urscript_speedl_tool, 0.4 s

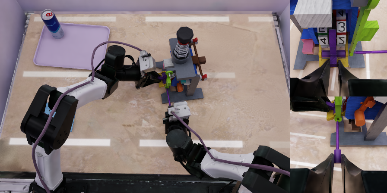R 76 831 278, -13 26 96, 99 -2 14, 13. L 31 826 405, 95 28 13, 13 2 -99, 12. Camera 907, -2 93 37, 100 2 0

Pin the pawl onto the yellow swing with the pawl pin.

speedl(in_tool([0.002, 0.004, 0.018, -0.01, -0.01, 0.02]), a=5) # right
rq_move(255) # right
speedl(in_tool([0.000, 0.000, 0.000, 0.00, 0.00, -0.01]), a=5) # left
rq_move(255) # left
